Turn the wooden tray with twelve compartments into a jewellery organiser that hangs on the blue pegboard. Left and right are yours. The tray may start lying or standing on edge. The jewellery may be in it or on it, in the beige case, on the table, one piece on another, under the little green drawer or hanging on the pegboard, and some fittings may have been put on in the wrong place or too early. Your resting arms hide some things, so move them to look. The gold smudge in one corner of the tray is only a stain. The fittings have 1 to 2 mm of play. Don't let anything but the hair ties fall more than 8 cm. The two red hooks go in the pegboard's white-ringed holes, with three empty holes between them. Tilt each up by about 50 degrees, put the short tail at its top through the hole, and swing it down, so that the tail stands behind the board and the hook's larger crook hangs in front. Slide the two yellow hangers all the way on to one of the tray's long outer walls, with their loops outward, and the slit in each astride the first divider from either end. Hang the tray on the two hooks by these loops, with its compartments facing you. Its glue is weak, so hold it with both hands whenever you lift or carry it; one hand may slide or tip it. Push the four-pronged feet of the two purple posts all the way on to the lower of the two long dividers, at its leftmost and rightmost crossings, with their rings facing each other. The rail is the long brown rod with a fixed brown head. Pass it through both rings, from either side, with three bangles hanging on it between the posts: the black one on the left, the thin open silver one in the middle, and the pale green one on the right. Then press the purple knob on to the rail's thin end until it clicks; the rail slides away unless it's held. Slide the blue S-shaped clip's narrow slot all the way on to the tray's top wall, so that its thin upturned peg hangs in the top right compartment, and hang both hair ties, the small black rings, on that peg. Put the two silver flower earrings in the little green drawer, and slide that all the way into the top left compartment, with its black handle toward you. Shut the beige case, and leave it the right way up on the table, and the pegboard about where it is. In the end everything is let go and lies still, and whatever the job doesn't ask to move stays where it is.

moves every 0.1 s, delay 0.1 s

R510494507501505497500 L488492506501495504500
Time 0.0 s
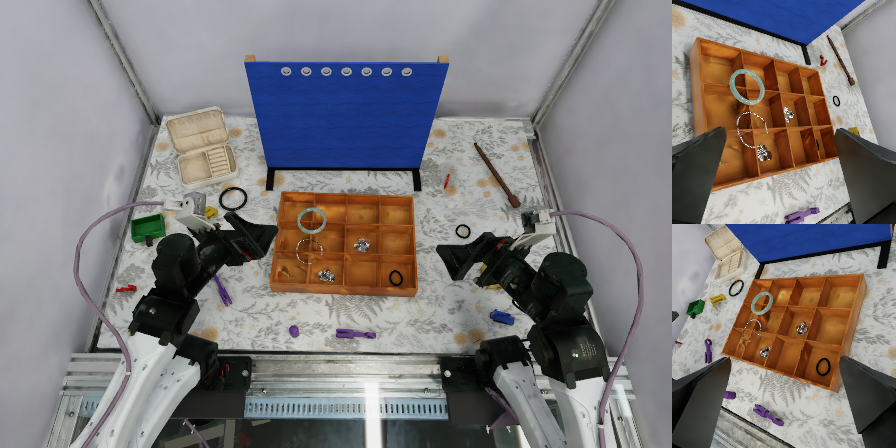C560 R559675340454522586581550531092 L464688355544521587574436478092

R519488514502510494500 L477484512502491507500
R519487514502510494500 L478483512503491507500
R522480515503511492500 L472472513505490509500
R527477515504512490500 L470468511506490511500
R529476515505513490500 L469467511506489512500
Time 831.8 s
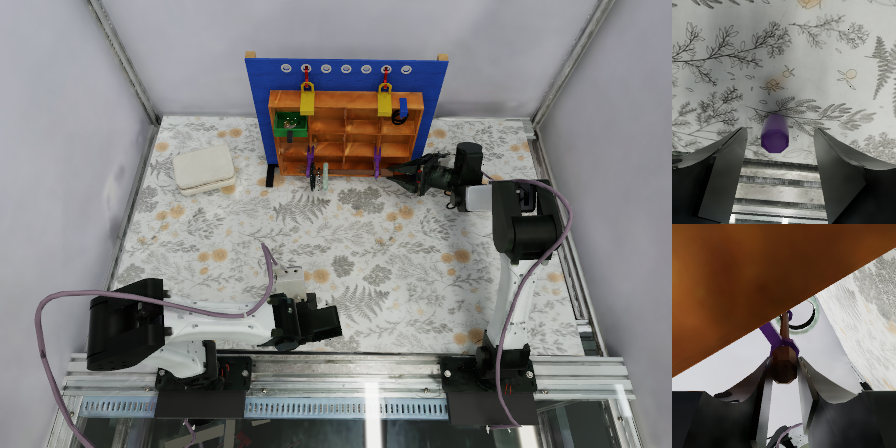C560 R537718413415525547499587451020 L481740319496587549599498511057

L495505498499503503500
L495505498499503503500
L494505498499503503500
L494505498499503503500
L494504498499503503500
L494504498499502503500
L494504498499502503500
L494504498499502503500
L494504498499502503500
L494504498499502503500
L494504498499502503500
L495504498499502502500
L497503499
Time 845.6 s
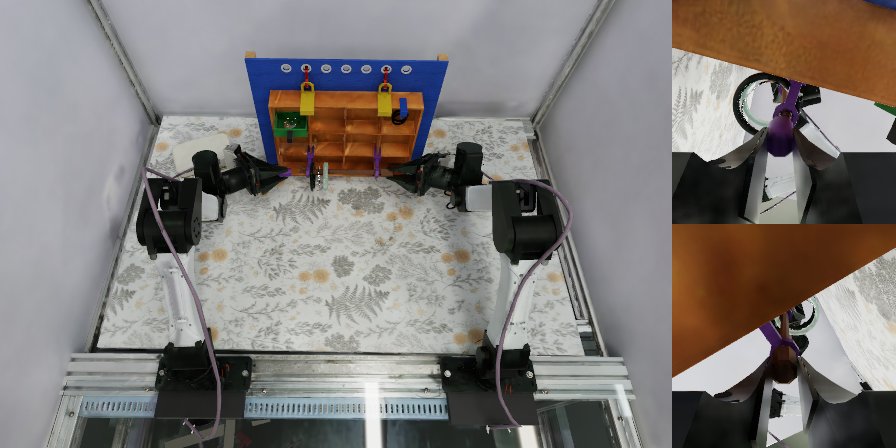C560 R537718413415525547499587451020 L472719414584513553500403525021

L502493500
L501493500
L501493500
L501493500
L501493500
L501493500
L501493500
L501494500
L501496500
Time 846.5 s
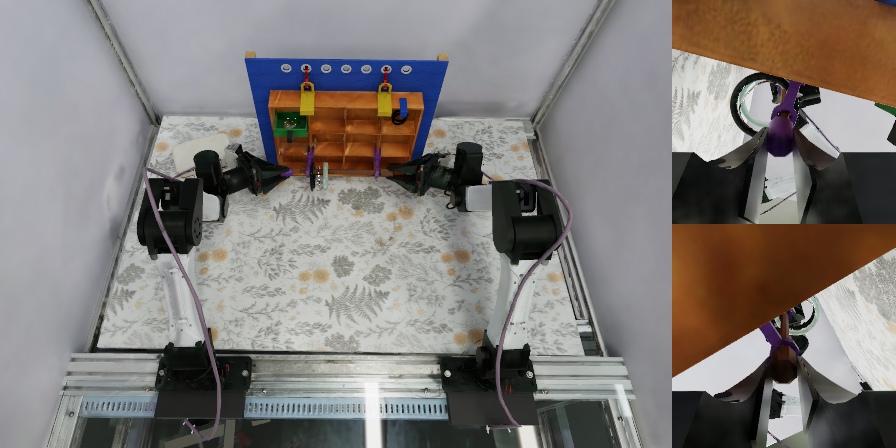C560 R537718413415525547499587451020 L472718414584513553500403524021

hold
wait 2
L504501500
L507501500
L507500500
L504501500
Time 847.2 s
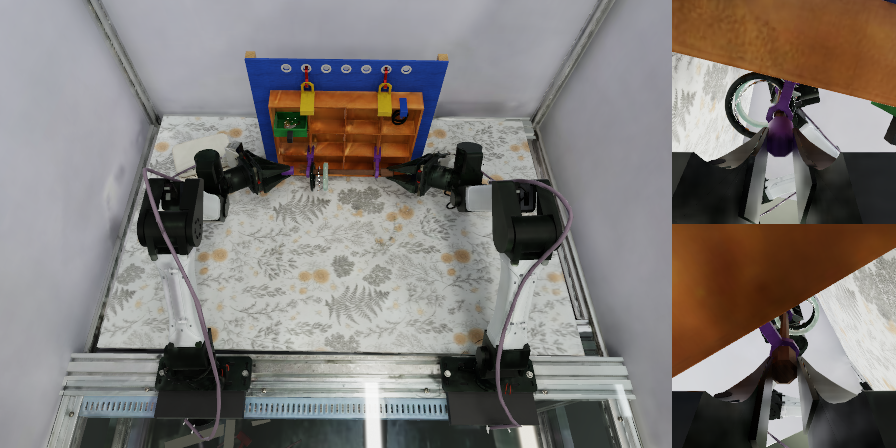C560 R537718413415525547499587451020 L474717414584512553500403523021

hold
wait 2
L501501500
L504501500
L506501500
L508501500
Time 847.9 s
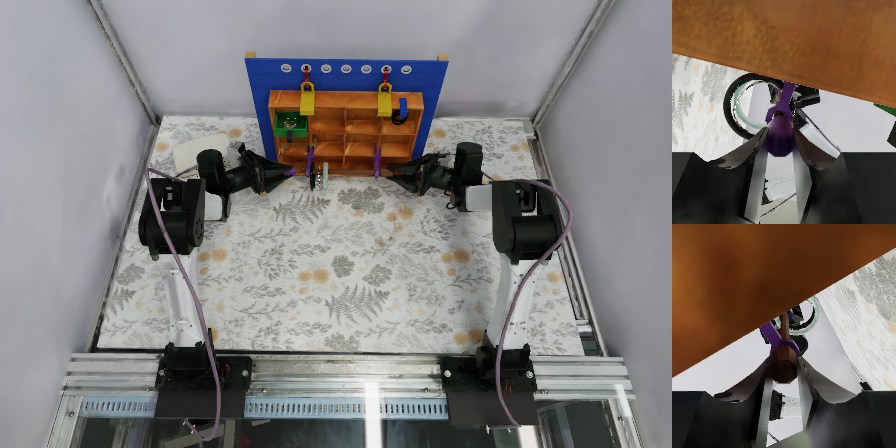C560 R537718413415525547499587451020 L475717414584512553500403523021

L509501500
L508501500
L507501500
L507501500
L508501500
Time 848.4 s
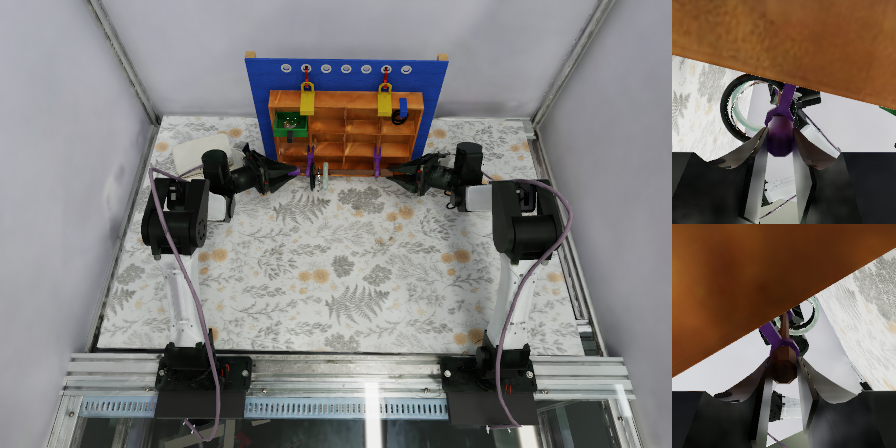C560 R537718413415525547499587451020 L477717414584513553500403524021

L510500501
L509500501
L506499501
L502500502
L501500501
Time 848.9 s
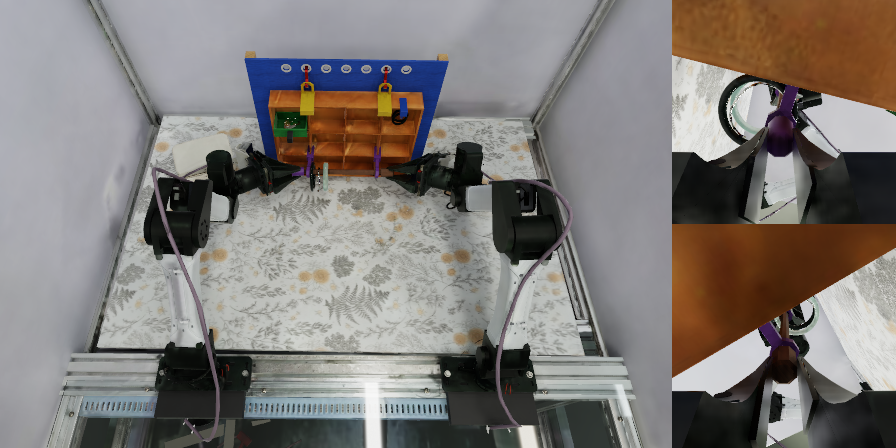C560 R537718413415525547499587451020 L479717414584513553500403524021

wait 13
R497499498 L504500498500501500490
R495498497500498501490 L506499496500502500490
R492498496500497501490 L509499494500503500490
R490498494500496501490 L512499493500505499490
R487497493500495501490 L515499491500506499490
R485497491501494501490 L518499489500507499490
R483496489501493502490 L520499487500508499490
R480496488501492502490 L523499485500509499490
R478496486501491502490 L526499483500510499490
R476495485501490502490 L529498481500511499490
R474495483501490502490 L531498479500512499490
R471494482501489503490 L534498477500514499490
R469494480501488503490 L537498475501515499490
R467494478501487503490 L539498473501516499490
R465493476501486503490 L542498471501517499490
R462493475501485503490 L544497469501518499490
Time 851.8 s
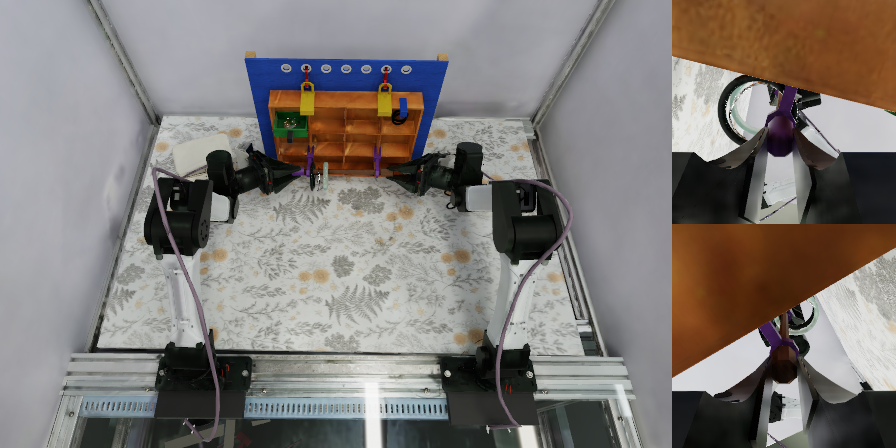C560 R537718413415525546499587451020 L481717413584512552500403524021

R464494475501485503490 L541498471500517499490
R462493473500484504490 L540499470500518499490
R460493472500483504490 L542499468500519499490
R459493471500483504490 L543499468500519499490
R458492470501482504490 L545498466500520499490
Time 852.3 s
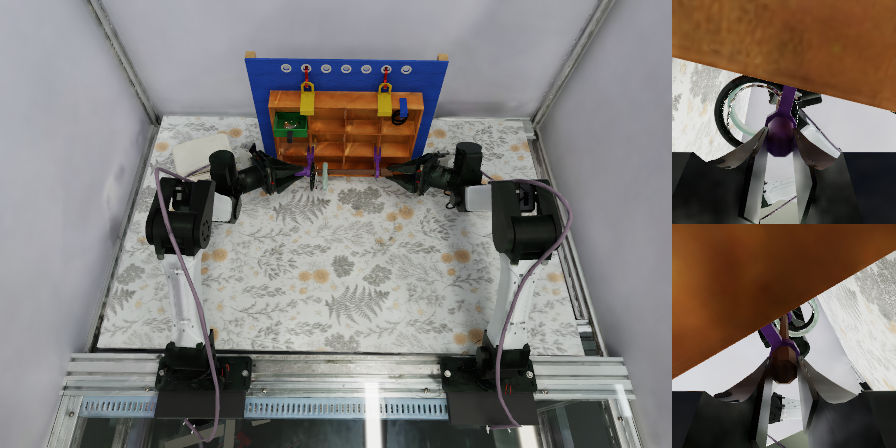C560 R537718413415525547499587452020 L481717413584512552499403523021

R455492468501481504490 L547498464500521499490
R455492468500481504490 L548498463500521499490
R455492468501481504490 L547498463500521499490
R455492468500481504490 L547498463500521499490
R455492468500481504490 L547499463500521499490
R455492468500481504490 L547498463500521499490
R455492468500481504490 L547498464500521499490
R455492468500481504490 L547498463500521499490
R455492468500481504490 L547498463500521499490
R455492468500481504490 L547498463500521499490
R462493472500484504490 L541499469500518499490
R468494477500486503490 L535499474500515499490
R473495481500489503490 L529500479499512499490
R479496486500491502490 L523500484499509500490
R485497490500494502490 L517501489499506500490
R491499494500496501490 L511502494499504500490
R496499497500498501490 L506502497499502500490
R499500499499499500490 L502503500499500501490
R502501501499501500490 L498503502499498501490
R502501501 L499503502
R505501502 L496503504499498501490
R507501503499502500490 L494503504499497501490
R509502505499503500490 L492503506499496501490
R510502505499504499490 L489503507499495501490
R512502507499505499490 L487503509499494501490
R513503507499505499490 L486504509498494501490
R512502506499504499490 L487504509499494501490
R512502506499504499490 L488504508499494501490
R512502506499504499490 L489504508499495501490
R512502506499504499490 L489503508499495501490
R512502506499504500490 L489503508499495501490
R512502506499504500490 L489503508499495501490
R511502506499504500490 L489503507499495501490
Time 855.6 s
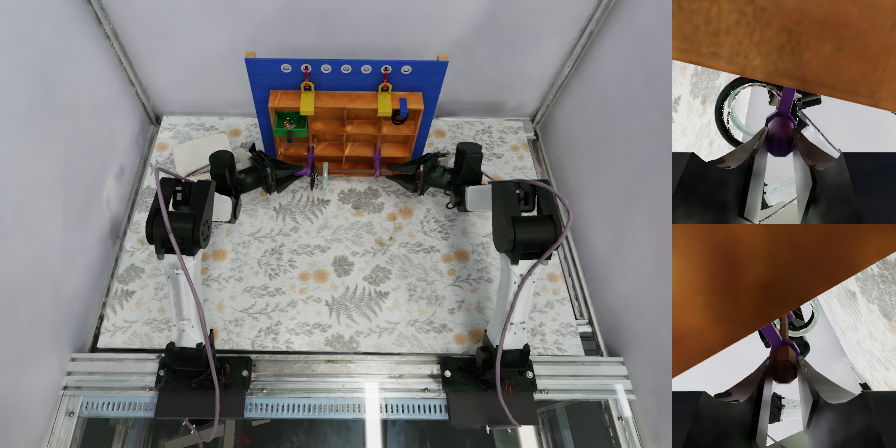C560 R537718413415525547499588452020 L481717414584512553499403523021

R511502506499504499490 L489504507498495501490
R510502506499504499490 L490504507498495501490
R510502506499504499490 L490504507498495501490
R511502506499504499490 L490504507498495501490
R511502506499504499490 L490503507498495501490
R510502506499504499490 L490504507498495501490
R510502506499504499490 L490504507498495501490
R511502506499504499490 L490504506498496501490
R511502506499504499490 L490503506498496501490
R511502506499504499490 L490503506498496501490
R510502506499504499490 L491503506498496501490
R511502506499504499490 L490503506498496501490
R510502506499504500490 L490503506498496501490
R510502506499504500490 L490503506498496501490
R510502506499504499490 L490504506498496501490
R510502506499504499490 L490504506498496501490
R510502506499504499490 L491503506499496501490
R508502504499503500490 L493503504499497501490
R505501503 L496503503499498500490
R503501502499501500490 L498503501499499500490
R501501500 L500502500499500500490
R499500499499500500490 L503502498
R497500498499499500490 L505502497499502500490
R497500498 L505502497
R497500498 L504502497
R497500498 L503502498
R497500498 L502502498
R497500498 L502502498
R497500498 L502502498
R497500498 L503502498
R497500498 L503502498
R498500499 L503502498
L502502498
L502502498
L502502498
L502502498
L501502498
L501502498
L502501498
L502501498
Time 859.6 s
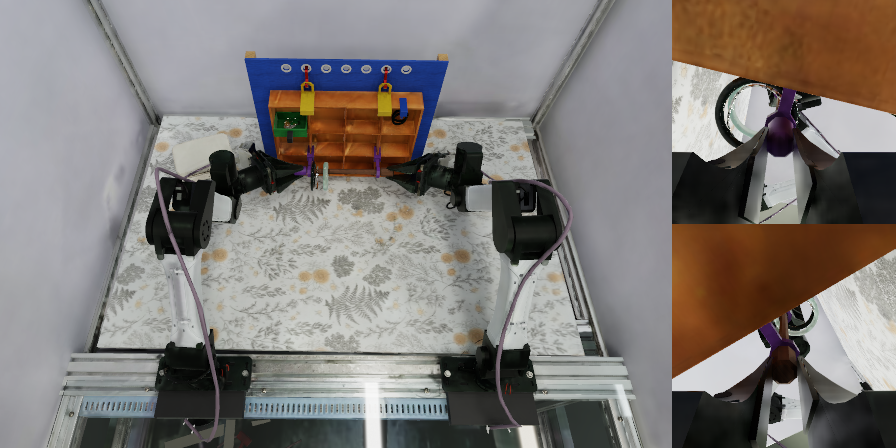C560 R537718413415525547499587451020 L481717414584512553499403523021

L502501498
L502501498
L502501498
L502501498
L501501498
L501501498
L501501499
L501501499
R502498503501502500490 L499500503500498500490
R504497507502503499490 L497499506501496500490
R506497510503505499490 L495497509501495500490
R508496514503507498490 L493496512502493500490
R507496513503506498490 L493496512502493500490
R506496513503506499490 L494496512502493501490
R505496512503506499490 L494496511502494501490
R504496510503505499490 L496497509502495500490
R502497507502503499490 L497498506501496500490
R502498505502502499490 L499498504501498500490
R501498503501501500490 L499499502501499500490
R500499501501500500490 L500500500500500500490
R499499500 L501500499
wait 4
R500499500500500500514 L501500499500501500514
R500499500500500500514 L501500499500501500514
R500499500500500500512 L501500499500501500512
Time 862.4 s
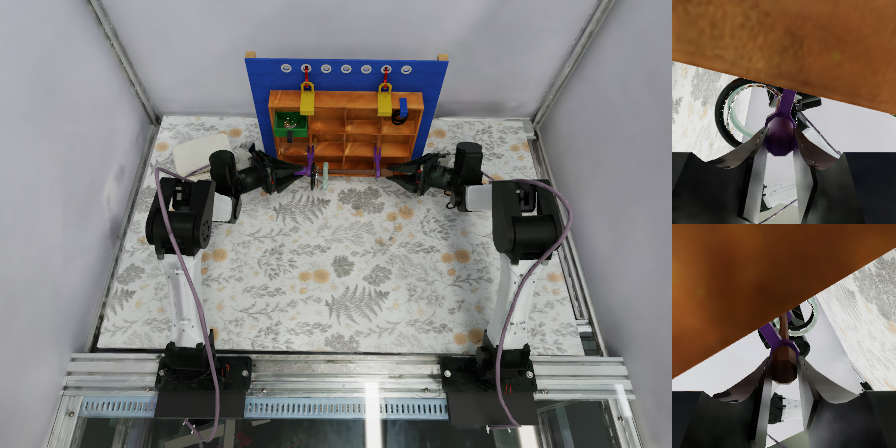C560 R537718414416526548499587451032 L481717414583512554499403523033

R499499499
R499498498 L501500498
R499498498 L501500498
R499498498 L501500498
R499498498 L501500498
R499498498 L501500498
R499498498 L501500498
R499499498
R499499498
